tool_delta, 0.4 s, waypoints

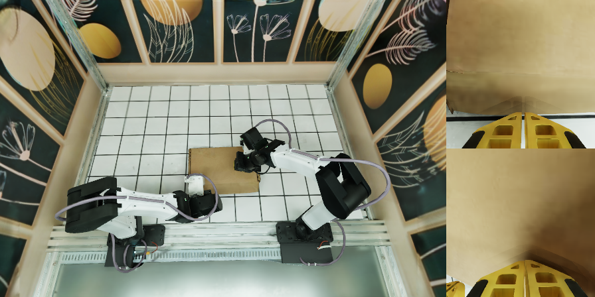R 67 888 411, -44 89 15, 90 44 5, 0. L -63 912 307, 18 78 60, 97 -25 4, 0. Camera 951, 1 87 49, 100 -1 0

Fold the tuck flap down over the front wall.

R498504501498499501500 L504498518500506500501
